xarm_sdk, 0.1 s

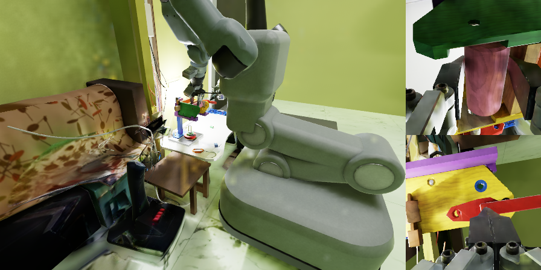R 284 -196 223, 2 94 -33, -99 5 10, 0. L 298 -42 230, 27 -27 -93, 96 -5 29, 33. Camera -223 800 567, 44 -77 -46, -87 -49 -1
right.set_servo_cartesian([283.9, -196.4, 223.1, 163.7, 69.8, -108.5])
right.set_gripper_position(0)
left.set_servo_cartesian([298.3, -42.3, 229.7, 162.7, 14.1, 82.5])
left.set_gripper_position(280)

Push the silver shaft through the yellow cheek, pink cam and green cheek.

right.set_servo_cartesian([284.5, -183.8, 223.6, 162.9, 70.1, -109.1])
left.set_servo_cartesian([298.1, -42.3, 229.7, 162.6, 14.1, 82.5])
left.set_gripper_position(0)
